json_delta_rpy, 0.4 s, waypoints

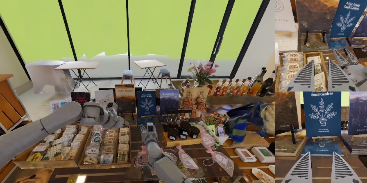R 661 -51 15, 93 2 -37, 2 -100 1, 70. L 571 113 119, 55 -27 -79, -14 -96 24, 45. Base. Camera 48 24 675, 87 0 -50, 0 -100 0

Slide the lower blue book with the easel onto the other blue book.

{"right": {"position": {"x": 9.2, "y": -3.9, "z": 2.3}, "rotation": {"roll": 0.4, "pitch": -0.1, "yaw": -0.5}}, "left": {"rotation": {"roll": 0.1, "pitch": -0.1, "yaw": 0.1}, "grip": 0.39}}
